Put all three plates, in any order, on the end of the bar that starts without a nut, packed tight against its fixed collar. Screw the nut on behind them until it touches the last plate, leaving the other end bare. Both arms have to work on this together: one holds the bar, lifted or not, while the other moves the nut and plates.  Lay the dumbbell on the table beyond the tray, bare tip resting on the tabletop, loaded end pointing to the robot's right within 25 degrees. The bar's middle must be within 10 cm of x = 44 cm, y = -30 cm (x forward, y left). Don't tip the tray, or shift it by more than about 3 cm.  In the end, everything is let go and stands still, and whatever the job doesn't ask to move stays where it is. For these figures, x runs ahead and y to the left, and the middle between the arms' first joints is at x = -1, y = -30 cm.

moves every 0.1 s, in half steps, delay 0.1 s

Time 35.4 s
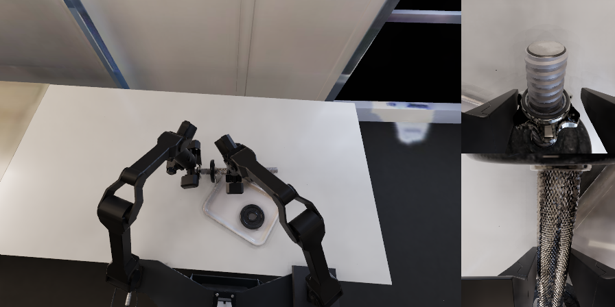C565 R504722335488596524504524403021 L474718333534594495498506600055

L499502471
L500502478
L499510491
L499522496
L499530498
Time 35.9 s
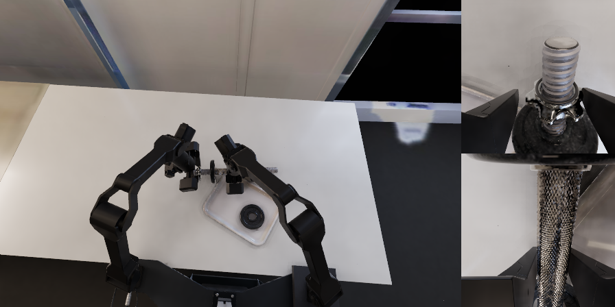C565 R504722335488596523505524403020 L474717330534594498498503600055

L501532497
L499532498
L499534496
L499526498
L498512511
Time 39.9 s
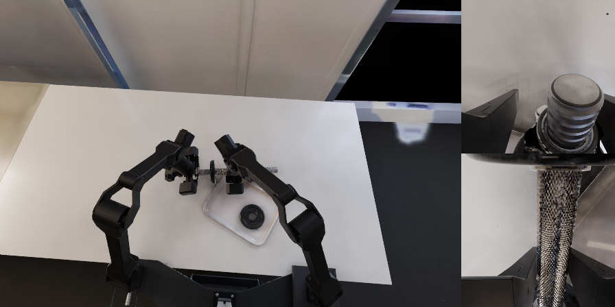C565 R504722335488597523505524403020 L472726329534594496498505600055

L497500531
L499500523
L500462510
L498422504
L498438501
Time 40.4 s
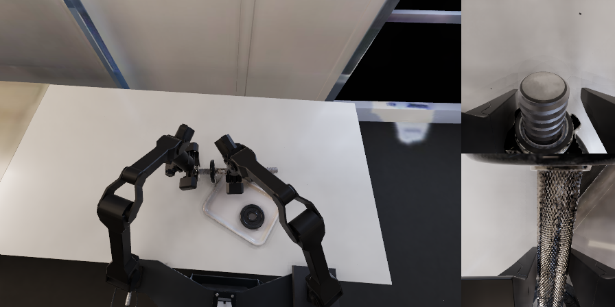C565 R504722335488596524504524403020 L472720333533594495498506600055

L499474496
L499500491
L499500491
L499500491
L500500493
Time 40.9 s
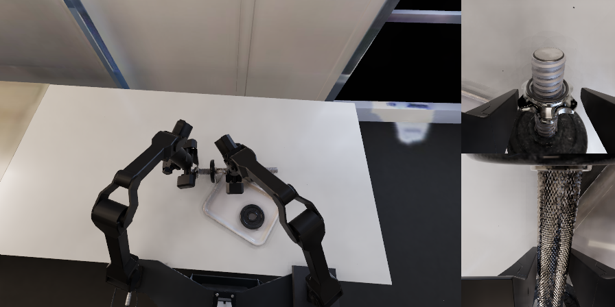C565 R504722335487596523504524403020 L471716332534594496498505600055

hold
hold
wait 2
L502500492
L501502484499502503500
L501514487
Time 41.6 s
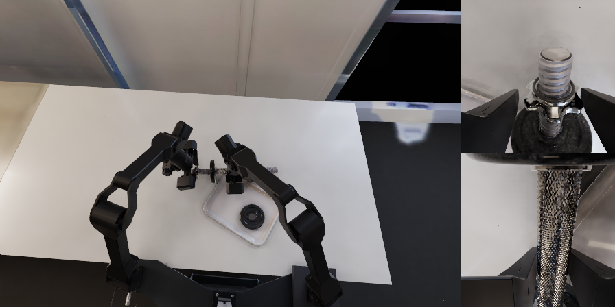C565 R504722335487596523504524403020 L472716331534594496498505600055

L499524496
L499530498
L499534498
L499532498
L501532497
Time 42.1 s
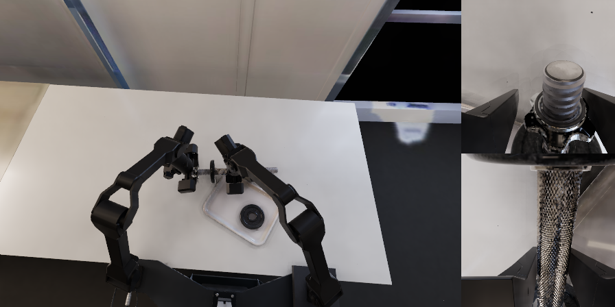C565 R504722335488596523505524403020 L471723330533594496498505600055

L501524497
L498512511
L497502524
L497500531
L499500523
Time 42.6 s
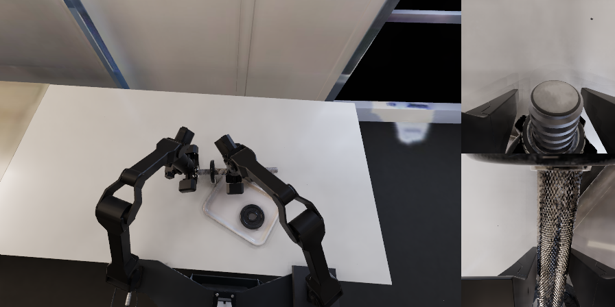C565 R504722335488596523505524403020 L471726332533594496498505600055

L500462510
L499422503
L499440491
L498474480
L498502472
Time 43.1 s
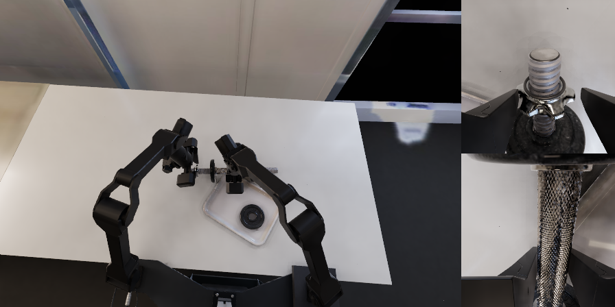C565 R504722335488596524504524403020 L471716333533594496499505600055

L500500478
L500510490
L501524497
L499532498
L498532497
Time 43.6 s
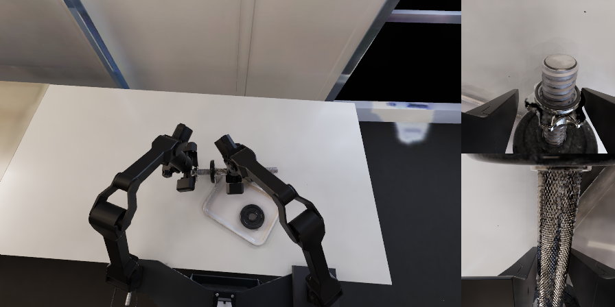C565 R504722335488596523505524403020 L471719330533594497499504600055

L498532497
L499532498
L500524500
L498512511
L499504523
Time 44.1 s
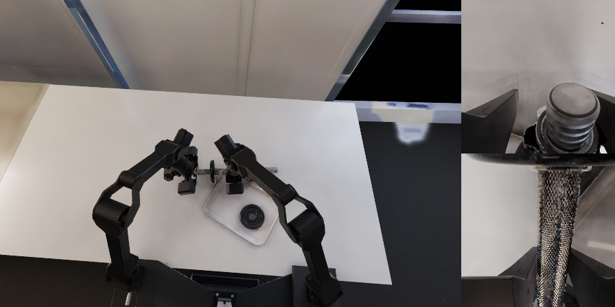C565 R504722335488596523505524403020 L471726330533594496499505600055

L499500530
L499500523
L500462510
L498422504
L497438492
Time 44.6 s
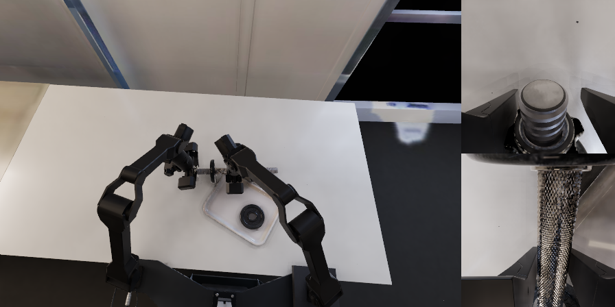C565 R504722335488596524504524403020 L471723334533594494499507600055

L499476481
L499502471
L500502478
L500512490
L499524496
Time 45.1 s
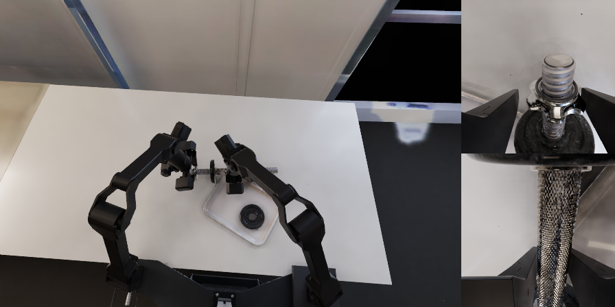C565 R504722335488596523505524403020 L470717330533594496499504600055

L498532497
L499532498
L501532497
L501532497
L499524498
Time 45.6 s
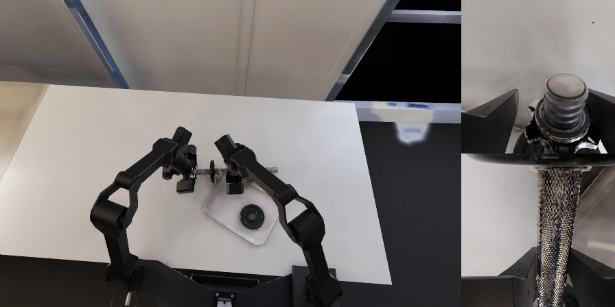C565 R504722335488596523505524403020 L470724330533594496499504600055

L498514511
L499504523
L499500530
L499500523
L498462511
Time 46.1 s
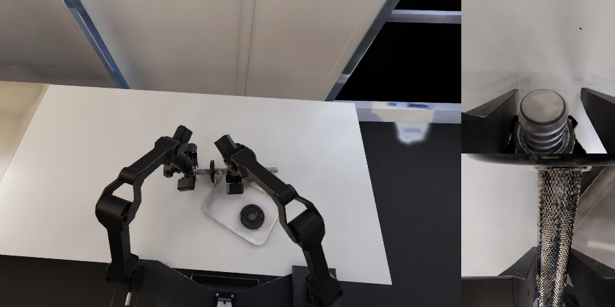C565 R504722335488596523504524403020 L470726333533594496499505600055

L499424503
L500440493
L499476481
L499500471
L500502476
